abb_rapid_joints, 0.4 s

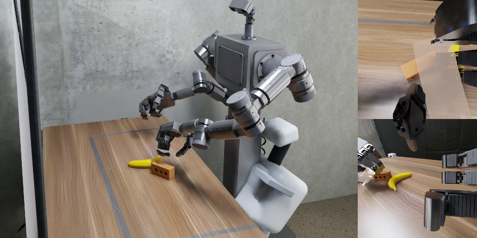R joints -128 106 -154 141 77 73 108, 388 -276 181, 59 76 -27, -42 58 70, 45, tips -59 -64 138, -69 -116 136, -46 -135 135, -6 -90 64. L joints -152 -72 8 79 -120 -7 -92, 398 77 90, 18 36 -91, 62 -76 -18, 37, tips -56 84 127, -64 135 124, -34 142 123, -11 105 32. Camera 946 1677 875, -32 -88 -34, -94 34 0
T_ROB_R: MoveAbsJ [-128.1,106.0,-154.0,141.5,77.4,73.1,108.4], vmax, fine, tool0;
T_ROB_R: g_MoveTo 45.2;
T_ROB_R: Set_thumb [-59.4,-63.9,138.5];
T_ROB_R: Set_index [-69.5,-116.0,136.3];
T_ROB_R: Set_middle [-46.0,-134.8,135.5];
T_ROB_R: Set_ring [-5.7,-90.1,63.8];
T_ROB_L: MoveAbsJ [-152.0,-71.9,7.8,78.6,-120.0,-7.2,-92.2], vmax, fine, tool0;
T_ROB_L: g_MoveTo 37.2;
T_ROB_L: Set_thumb [-55.7,83.8,126.8];
T_ROB_L: Set_index [-64.3,134.9,124.3];
T_ROB_L: Set_middle [-34.3,142.0,123.4];
T_ROB_L: Set_ring [-11.1,104.8,32.4];

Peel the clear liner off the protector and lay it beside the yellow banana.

T_ROB_R: MoveAbsJ [-127.8,106.3,-154.2,141.7,77.4,73.4,107.8], vmax, fine, tool0;
T_ROB_R: g_MoveTo 47.0;
T_ROB_R: Set_thumb [-59.4,-64.5,138.1];
T_ROB_R: Set_index [-69.3,-115.7,136.1];
T_ROB_R: Set_ring [-5.7,-90.1,64.0];
T_ROB_L: MoveAbsJ [-151.8,-71.8,7.7,78.6,-119.4,-7.5,-92.7], vmax, fine, tool0;
T_ROB_L: g_MoveTo 35.1;
T_ROB_L: Set_thumb [-56.0,83.7,127.0];
T_ROB_L: Set_index [-64.3,134.8,124.3];
T_ROB_L: Set_middle [-34.4,142.4,123.5];
T_ROB_L: Set_ring [-11.1,104.8,32.3];
